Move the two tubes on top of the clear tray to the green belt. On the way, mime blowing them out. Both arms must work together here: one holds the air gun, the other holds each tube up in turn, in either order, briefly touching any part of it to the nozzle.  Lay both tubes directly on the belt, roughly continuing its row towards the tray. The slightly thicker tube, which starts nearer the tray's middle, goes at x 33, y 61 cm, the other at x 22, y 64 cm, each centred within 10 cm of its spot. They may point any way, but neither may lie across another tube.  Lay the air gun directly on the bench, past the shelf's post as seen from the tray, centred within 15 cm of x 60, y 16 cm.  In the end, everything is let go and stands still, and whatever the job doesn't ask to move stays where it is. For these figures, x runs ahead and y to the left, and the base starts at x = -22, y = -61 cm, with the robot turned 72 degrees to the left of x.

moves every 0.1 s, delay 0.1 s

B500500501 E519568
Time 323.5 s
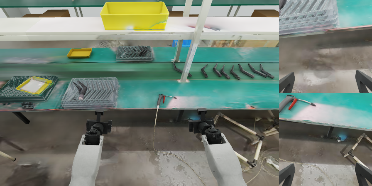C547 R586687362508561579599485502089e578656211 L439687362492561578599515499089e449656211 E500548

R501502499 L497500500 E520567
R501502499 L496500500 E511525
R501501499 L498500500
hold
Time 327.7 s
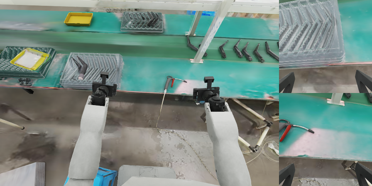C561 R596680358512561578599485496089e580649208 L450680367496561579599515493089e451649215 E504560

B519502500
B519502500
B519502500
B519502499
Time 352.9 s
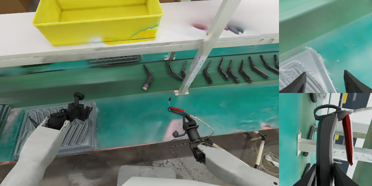C561 R561693324478509597486401506025e635624208 L419683329522574564595500468055e396627187 E504560

L425509436498488500500e496469439
L422510434498487500500e503472439
L421510432498487500500e510475442
L423511431498487500500e516479445
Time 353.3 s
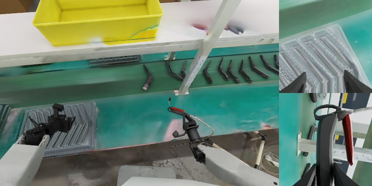C561 R561693324478509597486401506025e635624208 L397683313514574566598500479055e395619172 E504560

L426512433498487500500e520484452
L432514438497487500500e522489462
L442513446498489500500
L455509459499492500500
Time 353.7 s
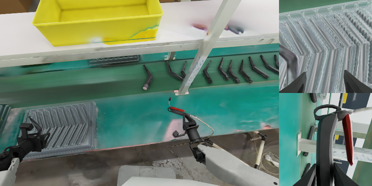C561 R561693324478509597486401506025e635624208 L366686288501574567600500498055e402614156 E504560

L461507465499493500500e520505489
L473505476499495500500e523512495
L481504485500495500500
L498506493
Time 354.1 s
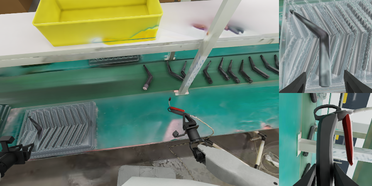C561 R561693324478509597486401506025e635624208 L354687279496574567600501505055e408615152 E504560

L498502497e505504501
Le504504501
hold
hold
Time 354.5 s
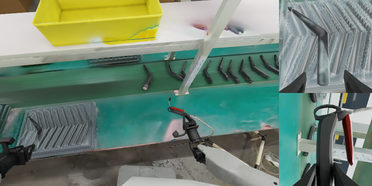C561 R561693324478509597486401506025e635624208 L354687278497574568600500505055e409617153 E504560

L500501498
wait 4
L498510506499500500496
L496520514
L497526520e505523526
L497522526e506524529
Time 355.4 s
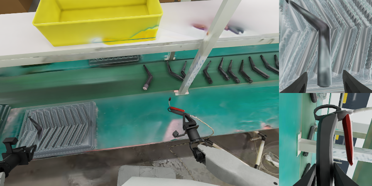C561 R561693324478509597486401506025e635624208 L353694279497576565600499505051e409619155 E504560

L498517524
L498515518
L499513511
L496509510
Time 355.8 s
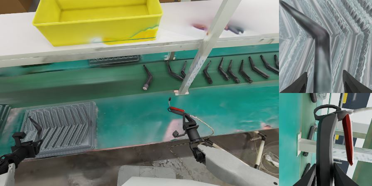C561 R561693324478509597486401506025e635624208 L353702286497575566600499506051e411626164 E504560

L498505510
L497503508
L499501505501500501460e503505505
L498500503500500501460e503504503
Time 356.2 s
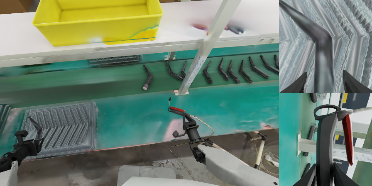C561 R561693324478509597486401506025e635624208 L352704289497575566600499506044e410627167 E504560

L500499502501500500463
L501500501501500499473
L500500501500500500473
L500500501500500500473
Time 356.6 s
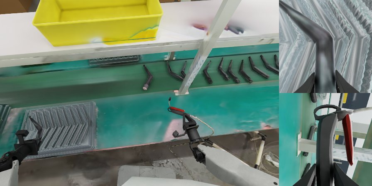C561 R561693324478509597486401506025e635624208 L353704290497575566600500505027e411628167 E504560

L499488501
L500476501
L510459505501501500490
L520451508502502500490
L540457516503505500490
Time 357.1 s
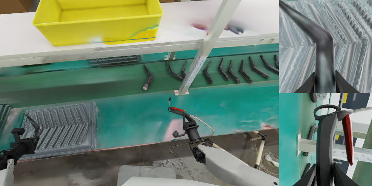C561 R561693324478509597486401506025e635624208 L354694291497575566600500505027e411627165 E504560

L554469519502506499490
L562480522502506499490e519510499
L564486523503507499490e521513503
L562488525504506499490
